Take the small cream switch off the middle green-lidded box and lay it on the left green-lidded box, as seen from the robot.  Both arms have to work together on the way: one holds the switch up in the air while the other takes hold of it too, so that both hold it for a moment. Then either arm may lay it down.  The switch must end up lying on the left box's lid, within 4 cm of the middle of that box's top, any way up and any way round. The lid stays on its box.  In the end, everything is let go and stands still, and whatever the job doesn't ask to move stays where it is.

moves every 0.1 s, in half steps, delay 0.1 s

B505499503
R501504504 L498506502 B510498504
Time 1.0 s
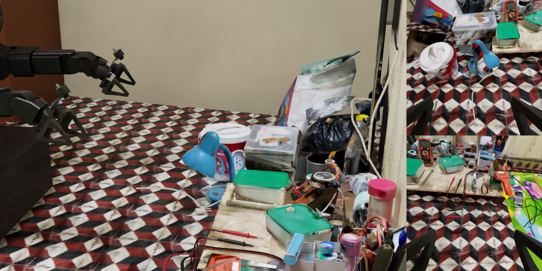C520 R416639629583551477480488403099e299619644 L437642764584554496487513402099e323619788

R503504504 L498506502 B515497505
R501504504 L498506502 B518496505
R501504504 L498506502 B520496505
R503504504 L498506502 B520496506
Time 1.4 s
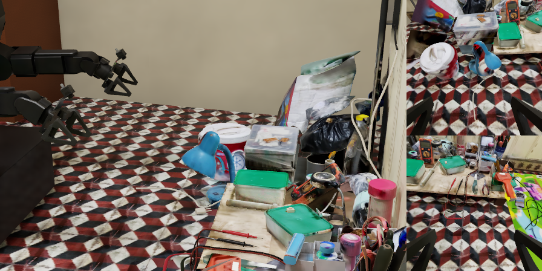C520 R420639630583551478481488403099e302619644 L440642764584554496488513402099e325619788

L498504502 B520496506
B520496506
B520495506
B520495505
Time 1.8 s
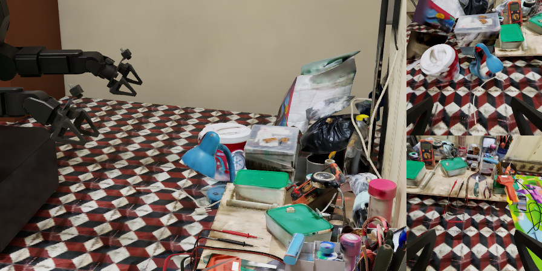C520 R426639630584551478482488402099e308619642 L444642765584554497489513401099e329619787

B520495505
B520495506
B520496506
B520496506
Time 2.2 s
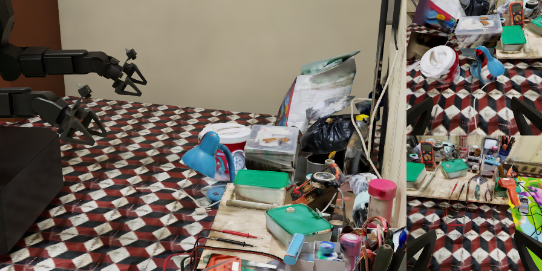C520 R432639630584551479483488402099e314619641 L449642765584554498490513401099e333619786

B520496506
B520495506
B520495506
B520495506
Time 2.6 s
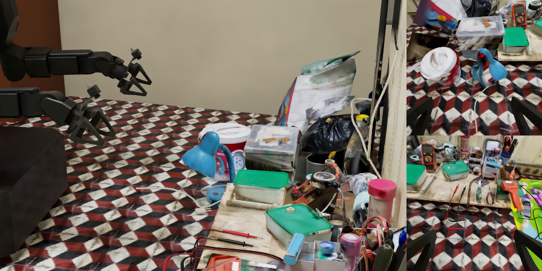C520 R437639630584551480485488402099e319619640 L453642765584554499491513401099e337619785

B520495505
B520496505
B520496505
B520496506
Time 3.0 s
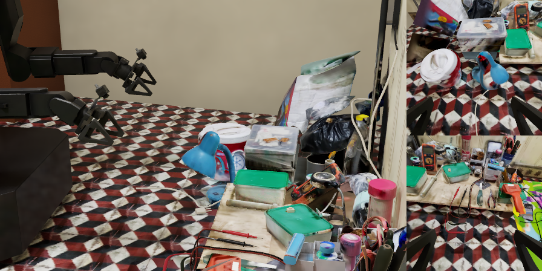C520 R443639630584551481486488402099e325619639 L457642765584554500492513401099e341619784

B521495506
B521495506
B521495506
B520495505
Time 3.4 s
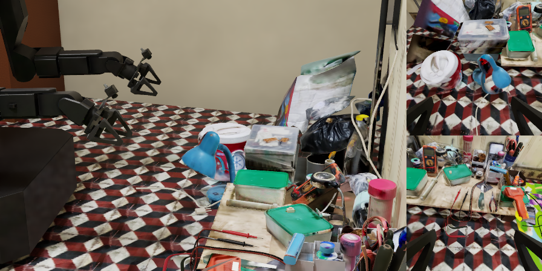C520 R449639630584551482487488402099e331619638 L462642766584554501493513401099e345619783

B520495506
B520496506
B520496506
B520496506
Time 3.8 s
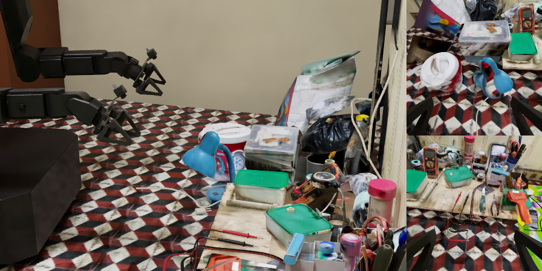C520 R455639630585551483488488402099e337619636 L466642766584554502494513401099e349619782

B520495506
B520495505
B520495505
B520495505
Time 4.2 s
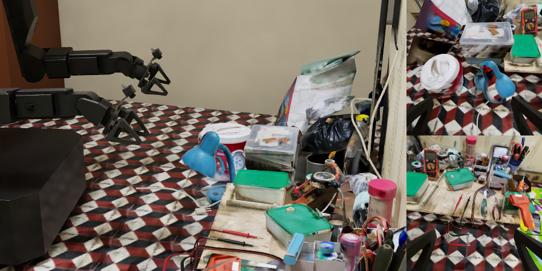C520 R461639631585551484489488401099e342619635 L470642767584554503495513401099e354619781

B520496506
B520496506
B520496506
B520495506
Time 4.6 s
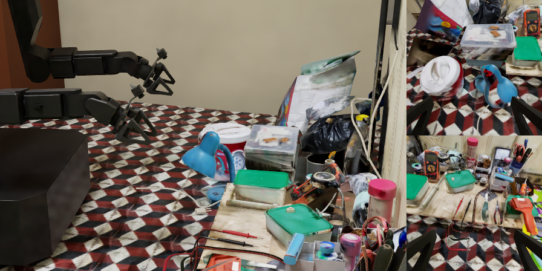C520 R467639631585551485490488401099e348619635 L475642767584554504496513401099e358619780

B520495506
B520495506
B520495505
B520495505
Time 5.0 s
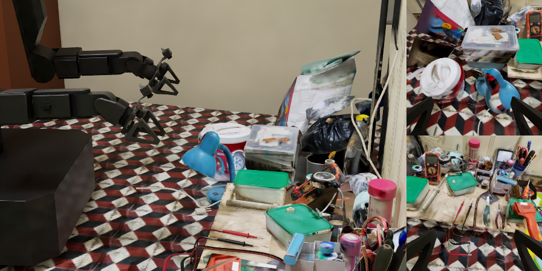C520 R473639632585551486491488401099e354619634 L479642768584554505498513401099e362619779

B520495506
B520495506
B520496506
B520496506
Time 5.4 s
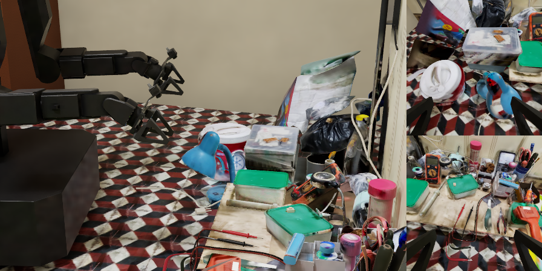C520 R478639632585551487492488401099e360619633 L483642768584554506499513401099e366619779

B520496505
B520495506
B520495506
B520495506
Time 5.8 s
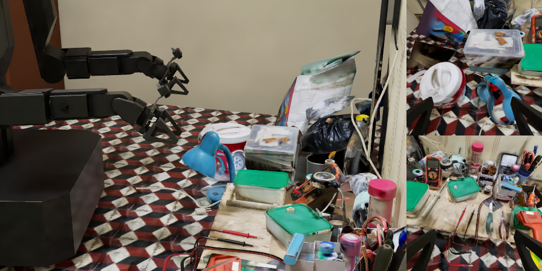C520 R484639633585551488493488401099e366619632 L488642769584554507500513401099e370619778

B520495506
B520496505
B520496505
B520496506
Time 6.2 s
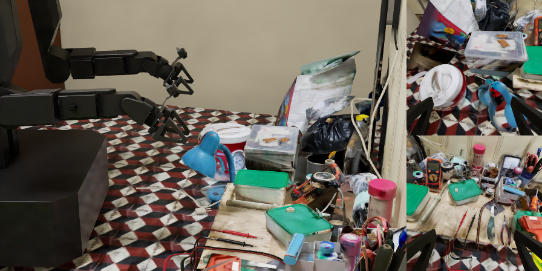C520 R490639633585551489495488401099e372619631 L492642770584554508501513401099e374619777

B520495506
B520495506
B520495506
B520495505
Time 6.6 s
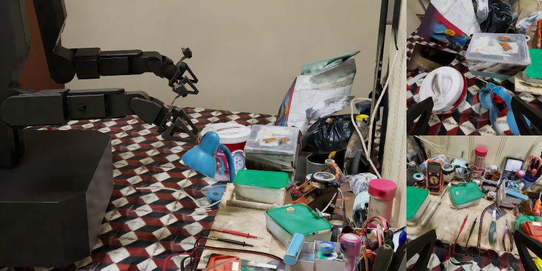C520 R496639634586551490496488401099e377619631 L496642771584554509502513401099e379619777

B520495505
B520495506
B520495506
B520496506
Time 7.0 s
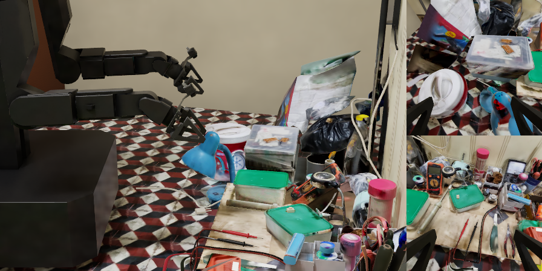C520 R502639635586551491497488401099e383619630 L500642771584554510503513401099e383619776

B520496506
B520496505
B520496505
B520496506
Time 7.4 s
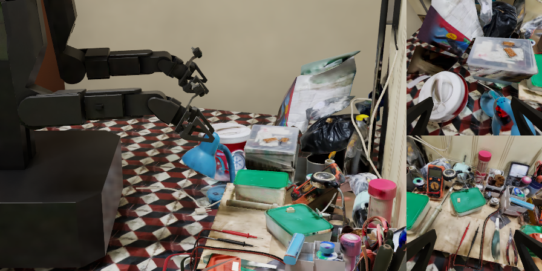C520 R507639636586551492498488401099e389619630 L505642772584554511504513401099e387619776

B520496506
B520496506
B520496506
B520496505
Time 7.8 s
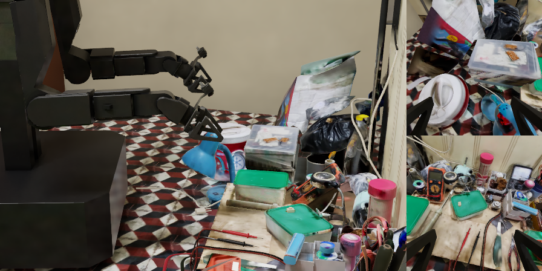C520 R513639637586551493499488401099e395619629 L509642773584554512505513401099e391619775

B520496505
B520496505
B520496506
B520496506
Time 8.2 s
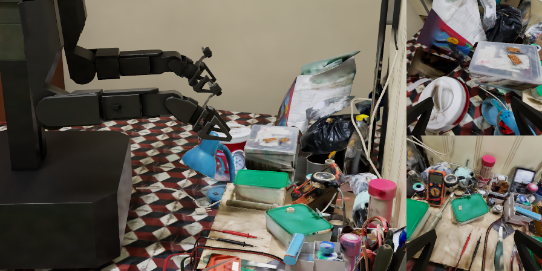C520 R519639637586551494500488401099e401619629 L513642774583554512506513401099e396619775

B520496506
B520496506
B520496506
B520496506
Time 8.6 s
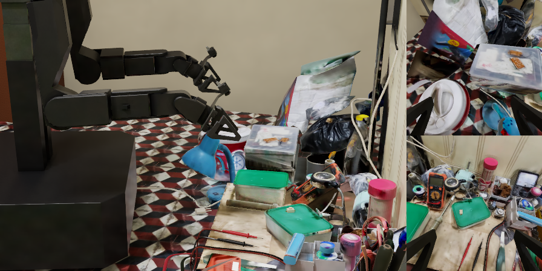C520 R525639638586551495501488401099e407619629 L517642775583554513508513401099e400619774

B520497505
B520497505
B520497506
B520497506
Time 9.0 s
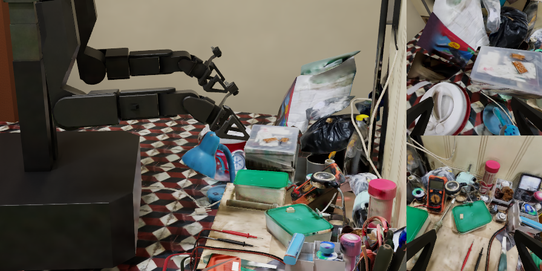C520 R530639639586551496502488401099e412619628 L522642775583554514509513401099e404619774

B521497506
B521497506
B521498505
B521498505
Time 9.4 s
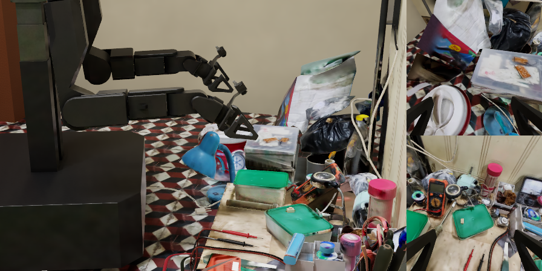C520 R536639640586551497503488401099e418619628 L526642776583554515510513401099e408619773

B520498505
B520498506
B520497506
B520497506
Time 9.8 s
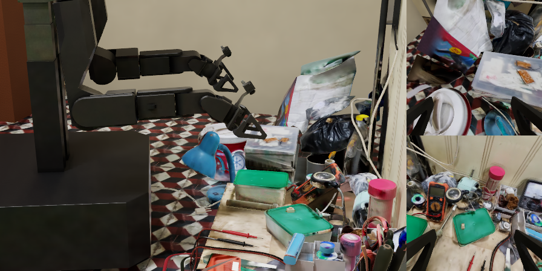C520 R542639642586551497504488401099e424619628 L530642777583554516511513401099e412619773

B521497506
B521498506
B521498505
B521498505
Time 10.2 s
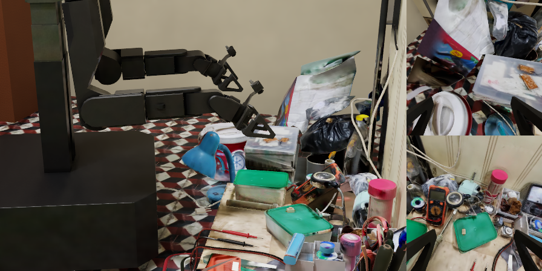C520 R548639643586551498506488401099e430619628 L534642779583554517512513402099e417619773

B520498506
B520497506
B520497506
B520497506
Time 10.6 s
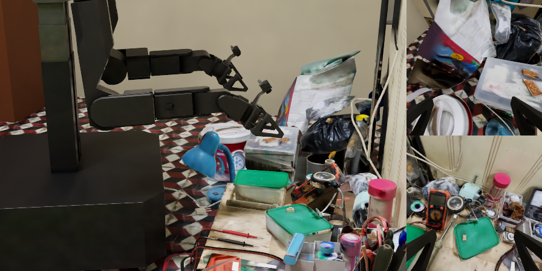C520 R553639644586551499507488401099e436619628 L538642780582554518513513402099e421619773

B521498505
B521498505
B521498506
B521498506
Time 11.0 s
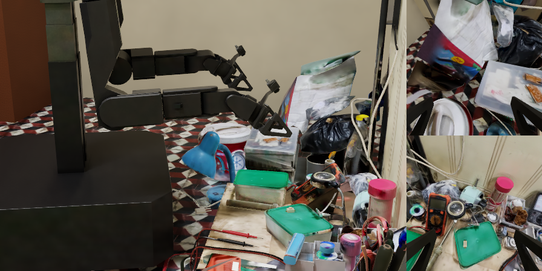C520 R559639646586551500508488401099e442619628 L543642781582554519514513402099e425619773

B520497506
B520497506
B520497505
B515498504
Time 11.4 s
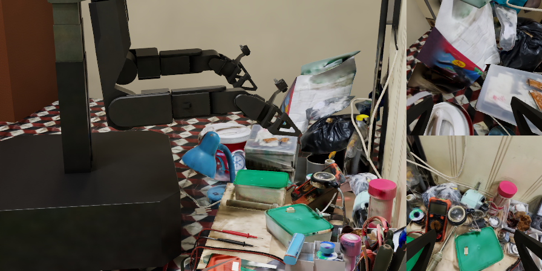C520 R565639647586551501509488401099e447619628 L547642782582554520515513402099e429619773

B511500502
B506500501
hold
hold
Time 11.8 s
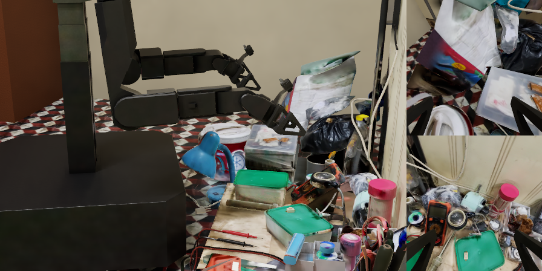C520 R568639648586551502509488401099e451619628 L549642783582554520516513402099e432619773

hold
hold
R492518499502500502460 L501498494495516495460
R484534498501500506460 L502494486491530493460
R480548496503500508460 L496494503495532493460
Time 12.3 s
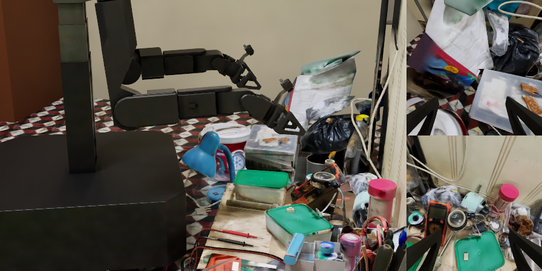C520 R568640648586551502509488401074e451619628 L551641779585552511508508401075e432619775

R474558495503498510468 L493498505495534493467
R475558493503500510484 L494504499493534495482
R477556493505500511495 L496502500493534495494
R479554493505500511500 L498500498493534493500
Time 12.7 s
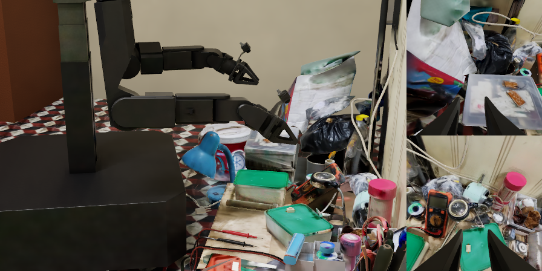C520 R564649648583555504511490401031e449619628 L550639777588546485482501402031e431615786

R479554491503500510500 L506492497493534491500
R479554493503500510500 L508490499493534491500
R477556493503500510500 L508492499493534493500
R479556491503500508500 L506498501493534495500
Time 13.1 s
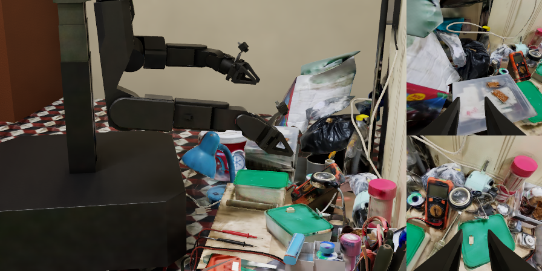C520 R562658648580559506513492401031e448619628 L549638773583537459456497410031e434610796

R479556491503500510500 L506496499493534493500
R479556489503500510500 L506496499493534493500
R481554490503500510500 L506498501493534495500
R481556488503502510500 L508500503493532495500
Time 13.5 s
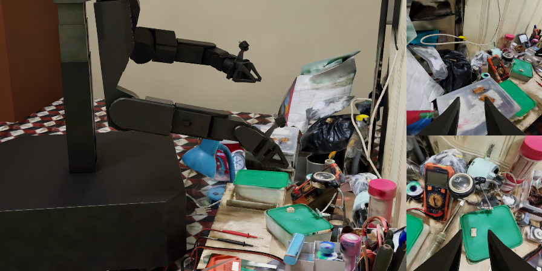C520 R559667648577564508514495401031e448619628 L549635769571527435433494426031e444603803

R485552488503502508500 L508500503495532495500
R489552489503500508500 L506500501493532495500
R491550491503500508500 L506498501493532495500
R497548490503500508500 L506498501495532495500
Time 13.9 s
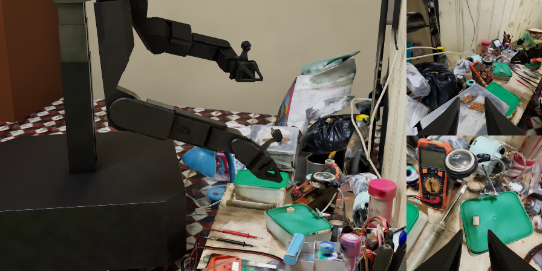C520 R555678647573568509515498401031e448619628 L550634766553517417416495446031e459594807

R501544490503500508500 L506496501495534495500
R503546488 L504496499495534495500
R505546489 L509500493495534495500
R505516489 L507472477495536495500
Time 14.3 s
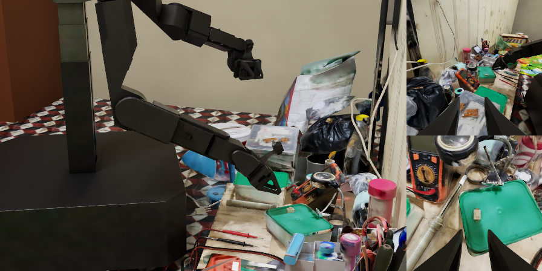C520 R554687647570570511514501401031e452619628 L549631767531507405405498469031e477581807

R503504490 L507482477500520502500
R509520493 L505516495500506498500
R511500493e499518496 L497494494498512498500e522484501
R509500493e495524493 L497496494498512498500e524484503
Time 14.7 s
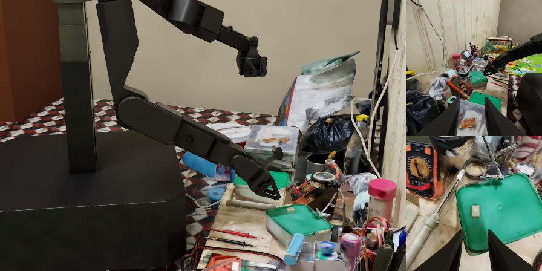C520 R554690646568572510514501401031e453619628 L551627763520502402402498480031e488574802

R511498495499500494500 L499510508510512497500
R507508493 L503512510
R501518492 L498522504
R497524492 L498522500
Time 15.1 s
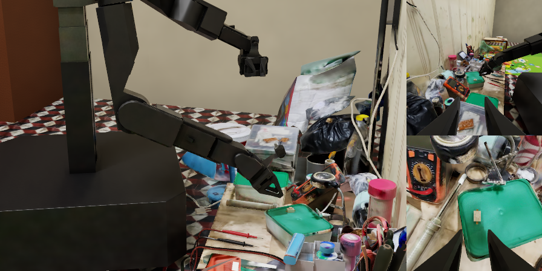C520 R556689647570571511515501401031e453622628 L550627763515504401401499485031e491573802

R499524492 L498522500
R497528490e500520496 L498528502e502518498
R501500492e491524493 L504490500498506498500e500506512
R501504492 L504492502
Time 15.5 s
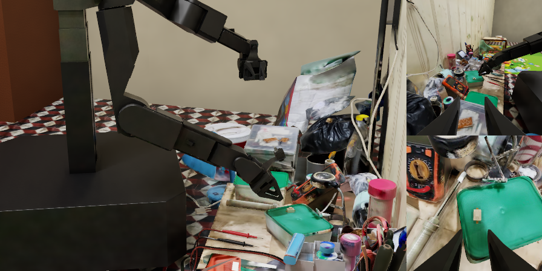C520 R555691647569572511515501401031e453624628 L549630762514504401401499486031e491575802

R507506493 L505500505
R503520488 L502520502
R501526488 L500530500
R507528489 L500524502
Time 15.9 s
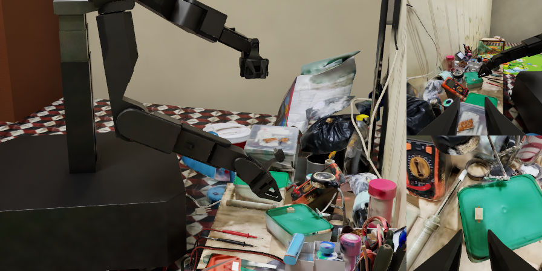C520 R555692647569571511515501401031e452627628 L550629763512503401401500488031e491576803

R509530491 L500520502
R511530491e524498499 L501514504e513494490
R509524489 L502510502e513488490
R513512494 L501506506508502501500
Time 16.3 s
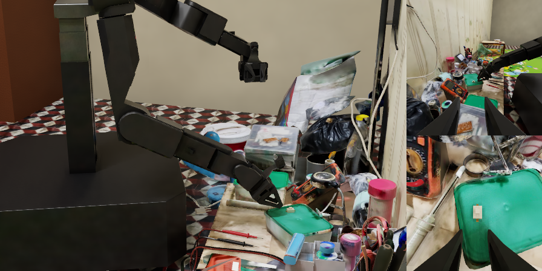C520 R556697647570571511514501401031e454629628 L549631762512501401401499488031e491577803

R515510492 L507498505
R515512492 L505498505
R511508493 L505500505
R507502493 L506498503
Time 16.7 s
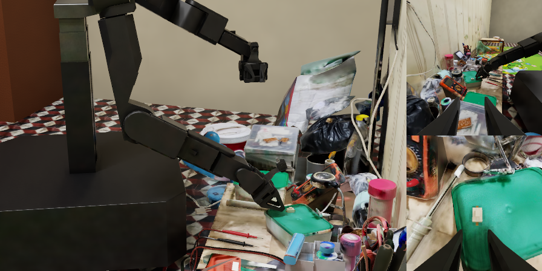C520 R558699647570571510514501401031e457629629 L549632762512502401401499488031e492576802

R505498493
R505496493
R505496493
R507496493
R505496493
R505496495
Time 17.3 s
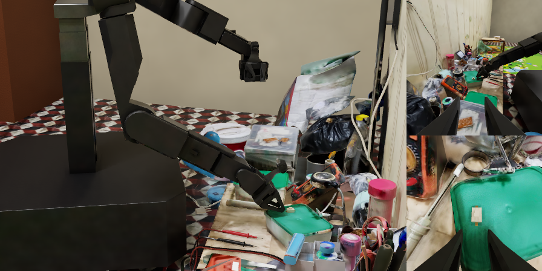C520 R558700647570571510514500401031e457628629 L550631763513503401401499487031e492576802

R504498499
R504498502
hold
hold
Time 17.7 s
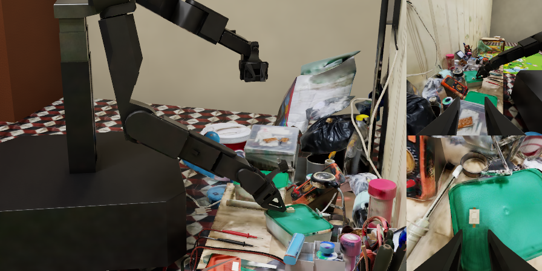C520 R558699646570571510514500401031e458628628 L550631763513503401401500487031e492576802

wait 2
R506504503
R514506504
R516508504
R514510504
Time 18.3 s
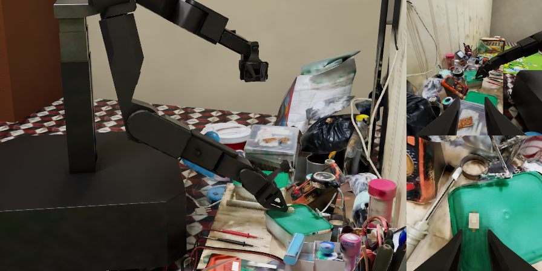C520 R560699646571570510514500401031e459628628 L550631763513503401401500487031e492576802

R507514505
R507514507
R507510507
R503508508
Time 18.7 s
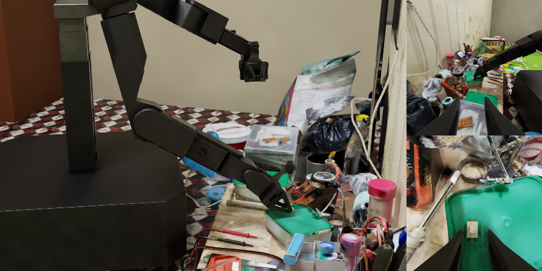C520 R563700646571570510514500401031e463627629 L550631763513503401401500487031e492576802

R497508508
R493510507
R493508509
R493508509
R495506505
R496506503
R496506501
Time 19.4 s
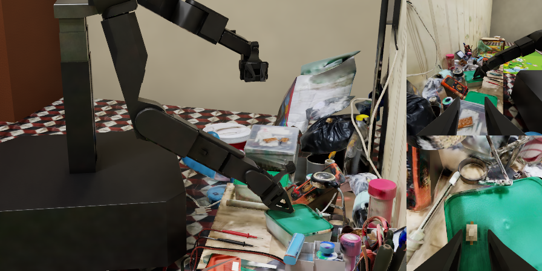C520 R564700646570570510514500401031e464627629 L550631763513503401401500487031e492576802

R498504502
hold
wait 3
R500502502500500500477
R500502502500500500477
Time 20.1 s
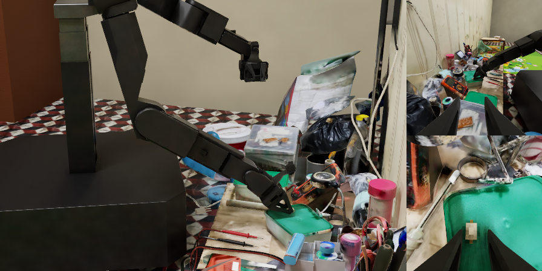C520 R563701646570571509514500401026e464627629 L550631763513503401401500487031e492576802

R500500502500500500489
hold
hold
hold
